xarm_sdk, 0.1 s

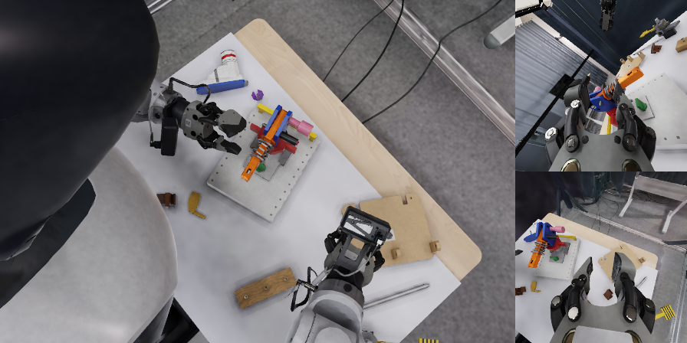R 373 -203 249, 80 38 -47, 42 -91 -1, 35. L 318 78 180, 36 -92 16, -51 -34 -79, 39. Camera 142 -192 1115, 17 20 -96, 76 -65 0
right.set_servo_cartesian([372.5, -203.1, 249.0, -179.1, -62.1, 24.1])
right.set_gripper_position(249)
left.set_servo_cartesian([318.2, 78.3, 179.9, -78.4, -36.6, -165.4])
left.set_gripper_position(274)

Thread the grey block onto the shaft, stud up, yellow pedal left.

right.set_servo_cartesian([372.5, -203.2, 249.0, -179.0, -62.1, 24.1])
right.set_gripper_position(251)
left.set_servo_cartesian([303.7, 79.4, 174.3, -62.9, -51.9, -172.8])
left.set_gripper_position(265)
